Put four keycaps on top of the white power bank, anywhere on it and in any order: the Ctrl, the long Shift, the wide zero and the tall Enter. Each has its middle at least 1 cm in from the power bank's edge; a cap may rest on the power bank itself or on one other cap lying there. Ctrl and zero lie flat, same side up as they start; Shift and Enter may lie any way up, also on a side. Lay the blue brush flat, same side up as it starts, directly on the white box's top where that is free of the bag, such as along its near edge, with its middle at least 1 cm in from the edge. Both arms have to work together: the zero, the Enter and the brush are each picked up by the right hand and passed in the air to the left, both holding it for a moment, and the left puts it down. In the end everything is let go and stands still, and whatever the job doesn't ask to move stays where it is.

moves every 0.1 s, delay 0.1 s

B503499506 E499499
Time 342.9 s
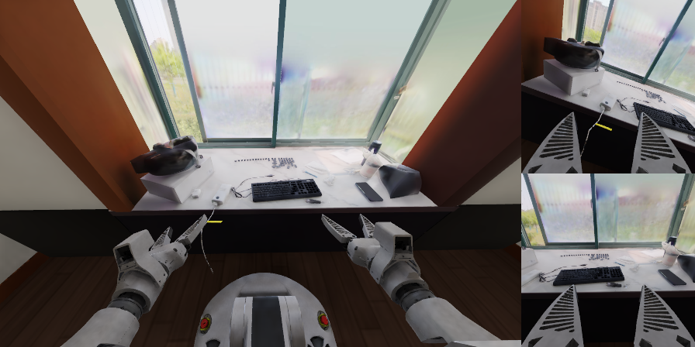C537 R566608326500534594600499501119e546561164 L433612323496537593594470516118e453561162 E500539

B506497512
B509496516
B511495519
B512495519
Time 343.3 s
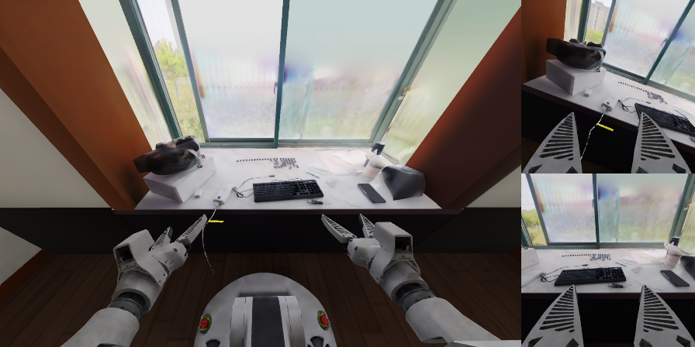C538 R571607329499534594600499502119e553560167 L438611325495537593594470517118e459560164 E500539

B512494519
B512494519
B512494519
B512494519
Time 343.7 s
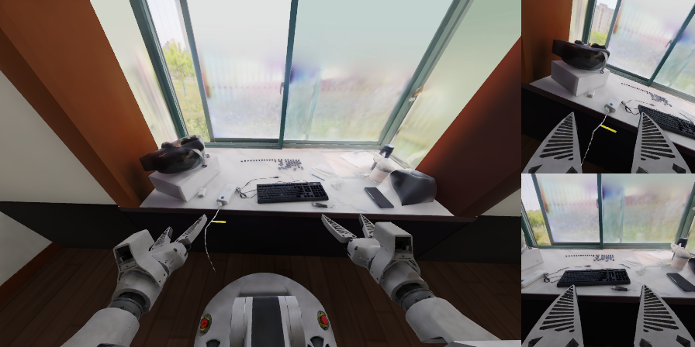C538 R571607329499534594600499502119e553560167 L438611325495537593594470517118e459560164 E500539

B513494520
B513494520
B513494520
B512494519
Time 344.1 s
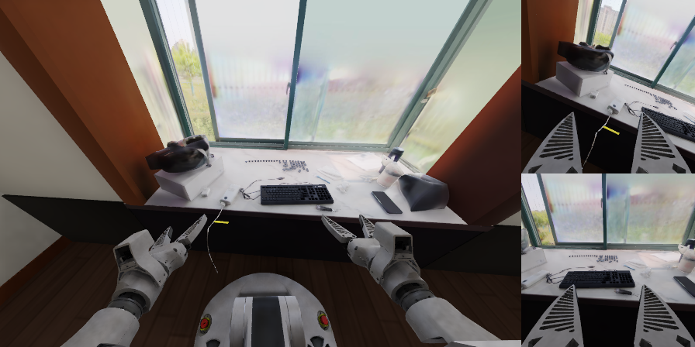C538 R567608327499534594600499501119e548561165 L434612324495537593594470517118e455561163 E500539

B512494519
B512494519
B512494519
B513493519
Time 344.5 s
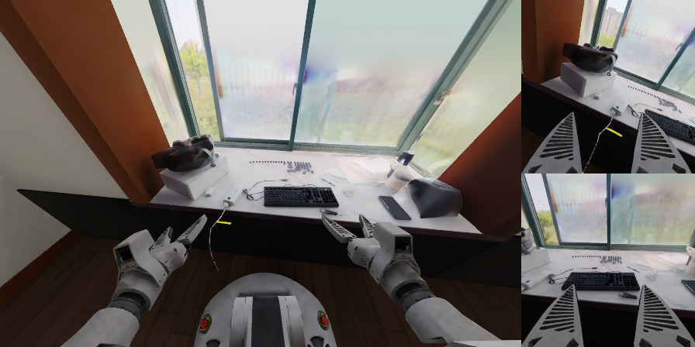C537 R570607331499534594600499501119e552560169 L438611327495537593594470517118e459560166 E500539

B513493519
B513493519
B513494520
B512494520
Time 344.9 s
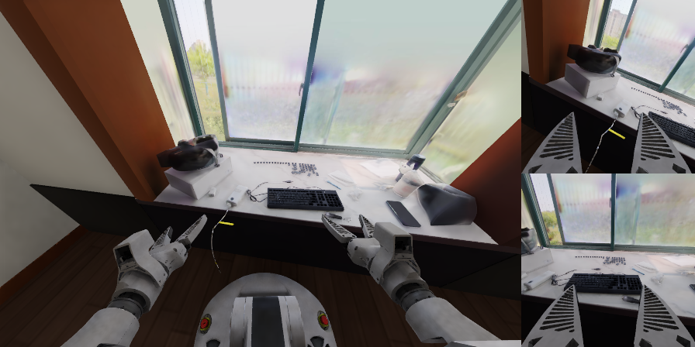C538 R572608326499534594600499502119e555561164 L440612322494537593594470517118e461561161 E500539

B512494520
B512494520
B512493519
B512493519
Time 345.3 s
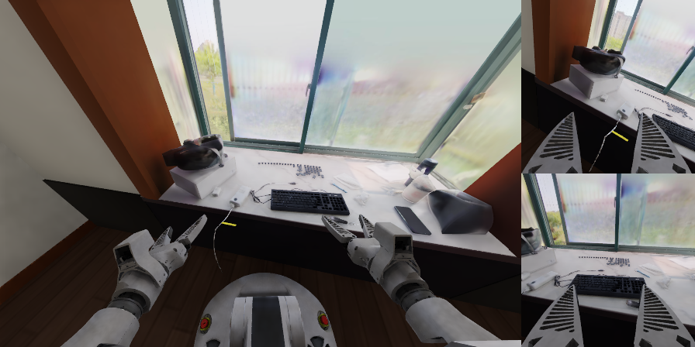C538 R571608330499534594600499501119e553561168 L438612326495537593594470517118e460561165 E500539

B512493519
B513494519
B513494519
B513494519
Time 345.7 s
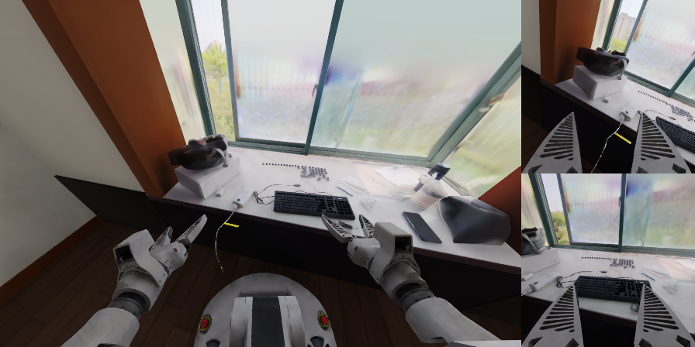C537 R571607328499534594600499501119e552559166 L438610325495537593594470517118e459559164 E500539

B512494520
B512493520
B512493520
B512493520
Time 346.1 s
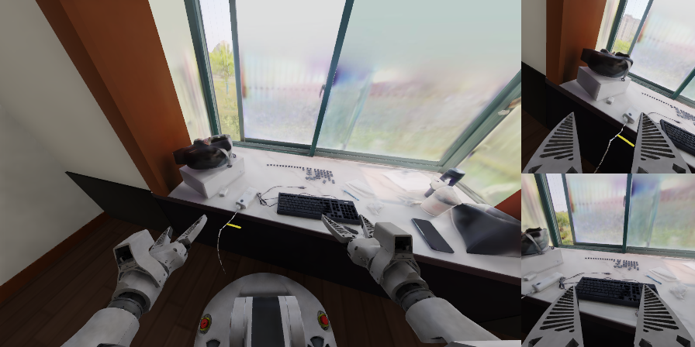C538 R573609331498534594600499502119e556561169 L440612327494537593594470518118e463561166 E500539

B512493519
B512494519
B512494519
B512494519
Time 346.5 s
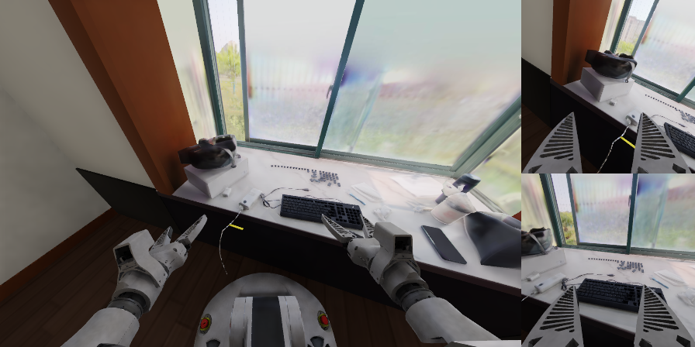C537 R570606332498534594600499503119e554559170 L437610327494537593593470518118e461559166 E500539

B512493519
B512493520
B513493519
B513493520
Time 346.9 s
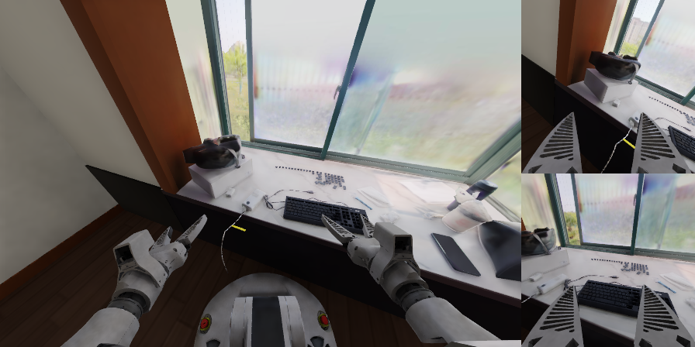C538 R569607332498534594600499503119e552559170 L436610326494537593594470518118e459559166 E500539

B513493519
B512493519
B512494520
B512494520
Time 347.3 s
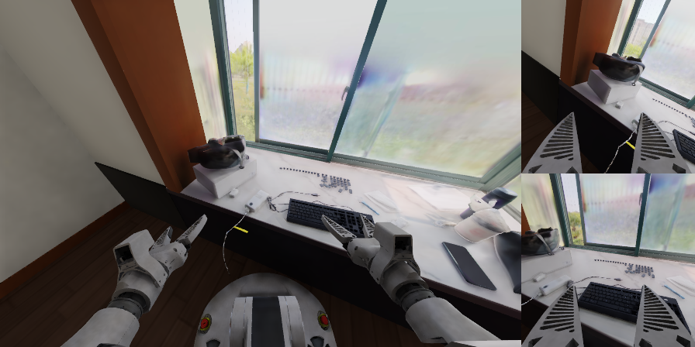C538 R567607331499534594600499502119e549559169 L434610327494537593594470518118e456559166 E500539

B512494520
B512494519
B512494519
B512494519
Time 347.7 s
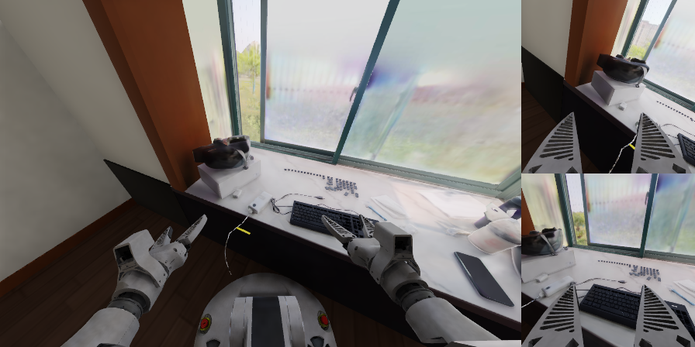C538 R571611328497534594600499503119e556563166 L438614322493537593593470519118e462563162 E500539

B512494519
B512494519
B512494519
B512494520
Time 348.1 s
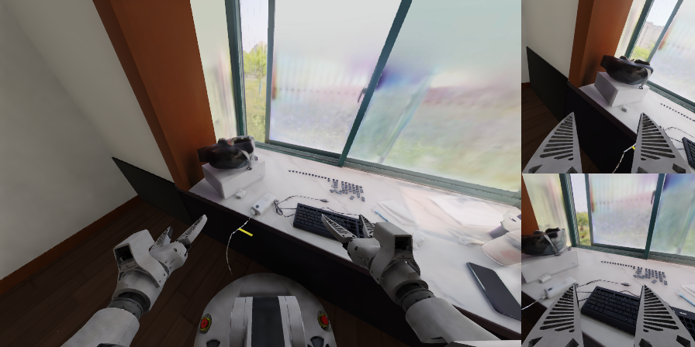C537 R568608330499534594600499501119e550561169 L435612327495537593594470517118e457561166 E500539

B512494520
B513494520
B513494520
B513494519
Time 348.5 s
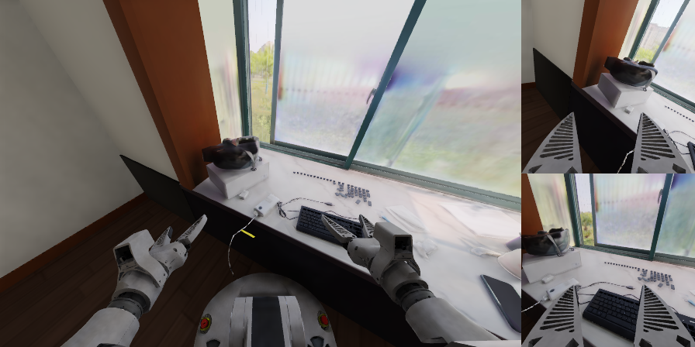C538 R571607328499534594600499501119e553560167 L438611325495537593594470517118e460560164 E500539

B513495519
B513495519
B513495519
B513495519
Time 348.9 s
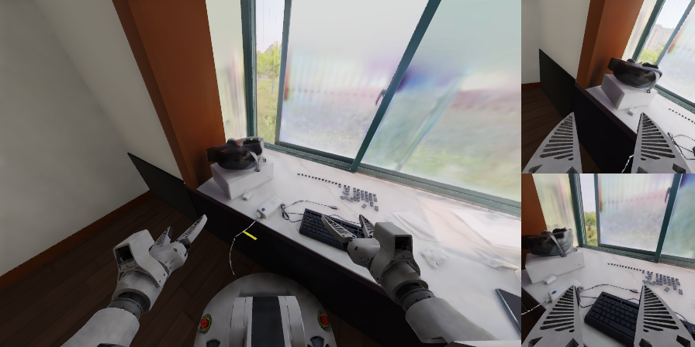C538 R575613328498534594600499503119e559565165 L442616322493537593593470519118e466566161 E500539

B513495520
B513495520
B513495519
B513495519
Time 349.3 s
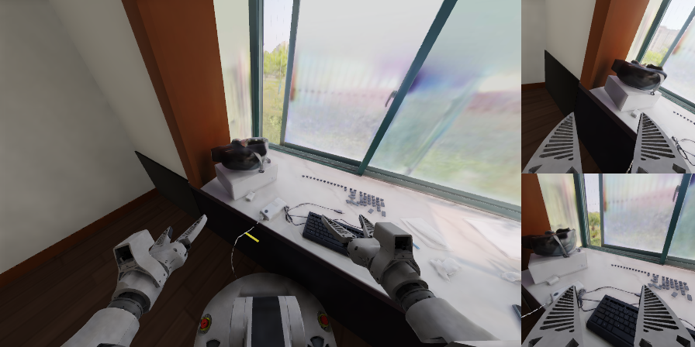C537 R569607331499534594600499501119e551559169 L436611327495537593594470517118e457560167 E500539

B513495519
B513495519
B513495520
B513495520
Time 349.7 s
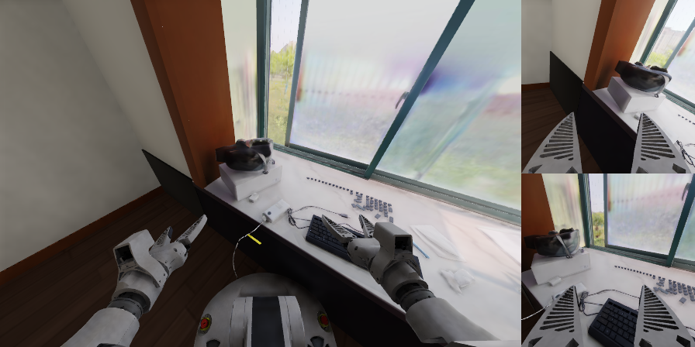C537 R572607330499534594600499501119e554560168 L439611327495537593594470517118e461560166 E500539

B510496514
B507497508
hold
hold
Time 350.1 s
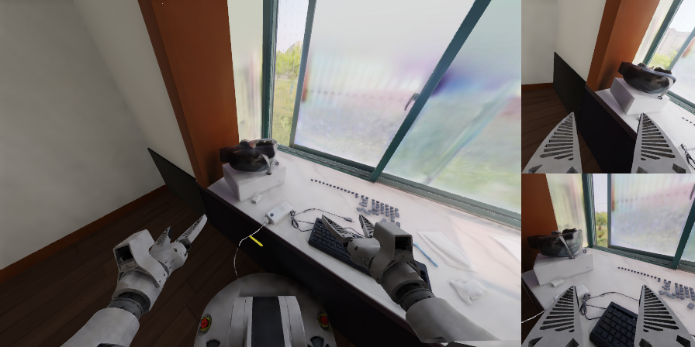C537 R572607330499534594600499501119e554560168 L439611327495537593594470517118e461560166 E499539

hold
E353530
E353530
E398512
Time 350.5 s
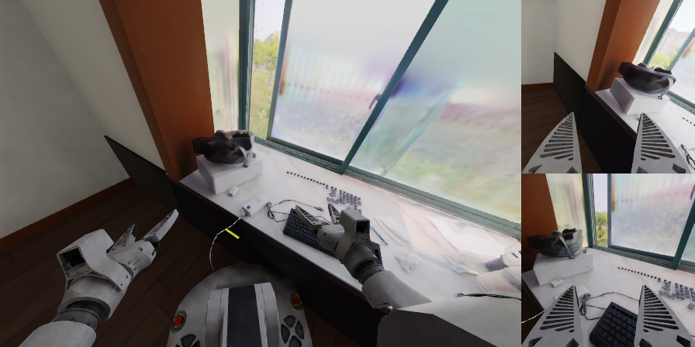C540 R558606336487534593599499514119e560559173 L426610315483537592591470529118e468559159 E489542

E472502
hold
hold
R506501504498501500500 L504501504500502501500
R513503509496503500500 L507503508499505501500
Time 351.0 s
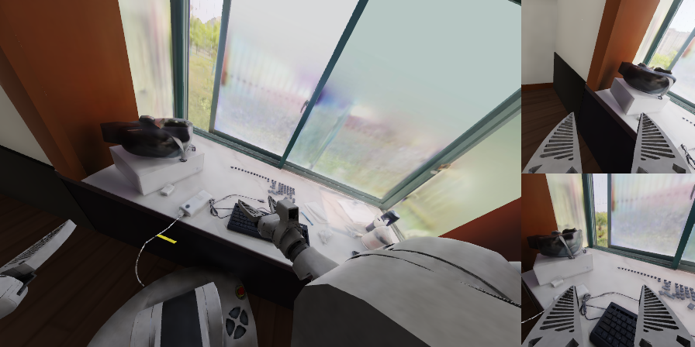C536 R527607347461535585591499542119e575561192 L407610289458537583579470554118e490560150 E471544

R525504520492506500500 L516506518499511503500e462512487
R536506529488508500500 L524508525499515505500e449517487
R544506538485510500500e485601591 L530510532498519506500
R551506545482511500500e503604638 L532511535498521507500
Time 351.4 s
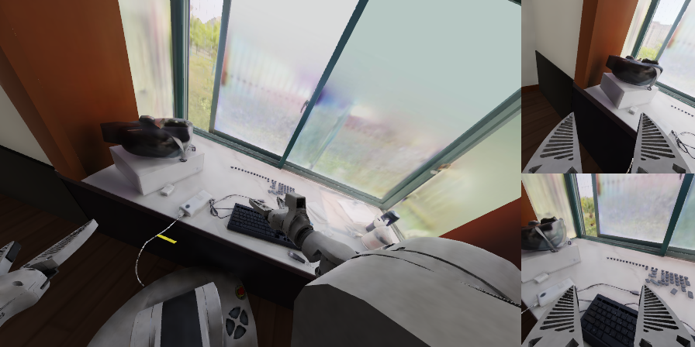C536 R540611355470547583594503533119e573576203 L414614296470537588588475541118e478565147 E471544

R561506548481512499500e565566660 L533511537498522507500
R546502539485508498500e567536625 L519506522499513504500
R562501546482510495500e588507630 L518505522498512505500
R578499555478512494500e610472630 L526510528497517506500
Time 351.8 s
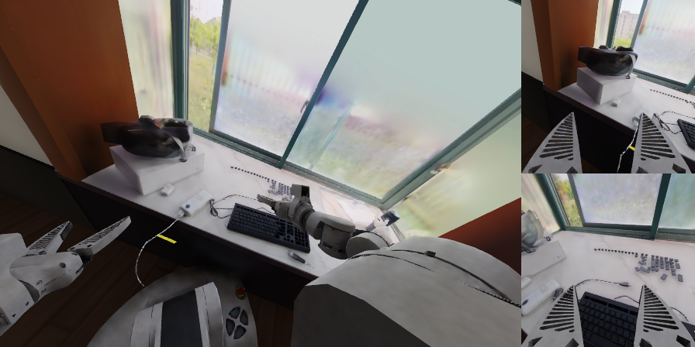C536 R549617364476559577597511522119e581594230 L424618308489539592596482519118e460576151 E471544

R593499564474515493500e627431627 L530510533498520506500
R606497572471518493500e623403628 L530511535498520507500
R612496576469521493500e600387627 L531511536498521508500
R613496578468523493500e568378628 L530511536498522508500
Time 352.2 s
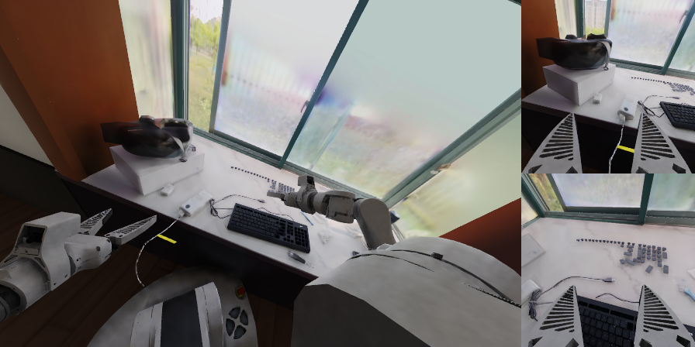C536 R566623377483574565599511512119e605585257 L437624320511543590599490493118e441585162 E471544

R609495579469523493500e534376627 L528511536498521508500
R598493575473522494500e504382618 L524509534499519507500
R587489570477520494500e478418615 L520507531499517507500
R564482556487515495500e473450585 L507502519500509505500
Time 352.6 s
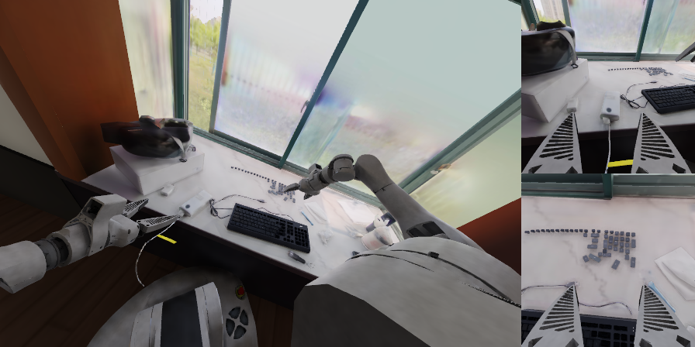C536 R590631392496592539600507494119e618559288 L450630334533548582593497465118e421590180 E471544

R561464555493515496500e472465572 L501499512500505503500
R563458551496515497500e469476565 L506502509499505502500
R551460540498512498500e476482548 L503501506500503501500
R537464530500509499500e482485535 L499499503
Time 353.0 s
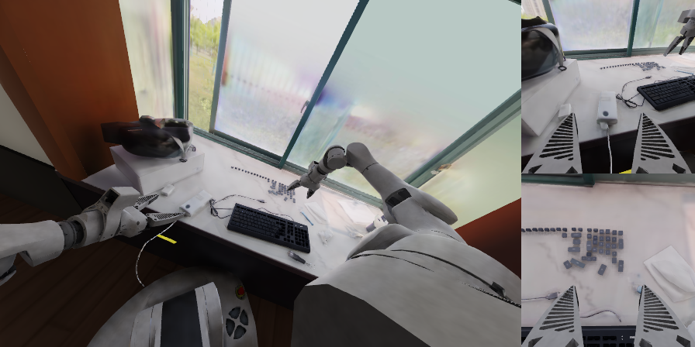C536 R600634401503596527599501485119e611553305 L452631338538550578590500457118e414590189 E471544

R522468524502506501500e489487523
R505475518504503502500
R500491507
R499499502
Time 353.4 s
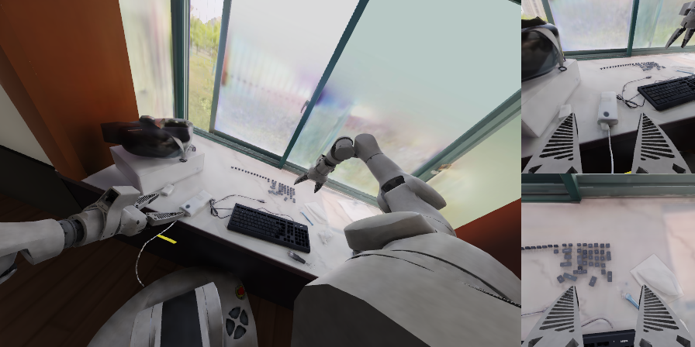C536 R608625408506596528598500479119e607549313 L452630339538549578590500456118e413590190 E471544

R498500501
R498500501
R498500502
hold
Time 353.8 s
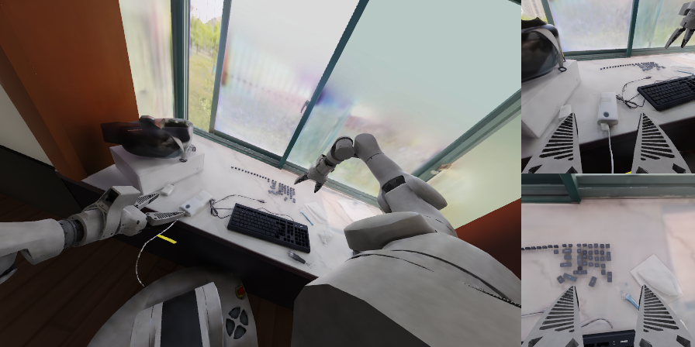C536 R608625408506596528598500479119e607549312 L452630339538549578590500456118e413590190 E471544

hold
hold
hold
R501503500
R501507500
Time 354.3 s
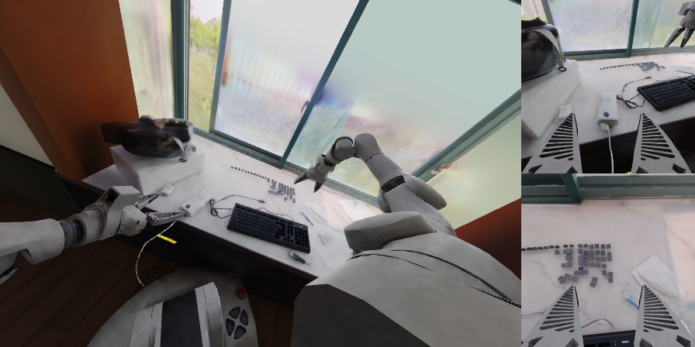C536 R607625408505596528598501479119e606550313 L452630339538549578590500456118e413590190 E471544

R503516500498500499460
R504523500498500500460
R498525502498500501460e493507506
R500528500498500500460
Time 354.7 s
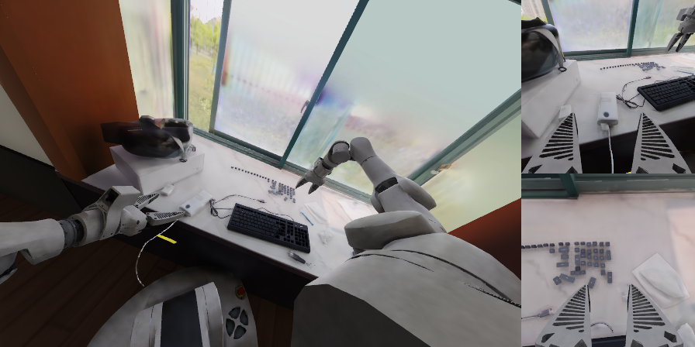C536 R608633408505597525598500478070e604553314 L452630339538549578590500456118e413590190 E471544

R501523507500501501463
R502529503498501501487
R499530502
R496528502498499501500
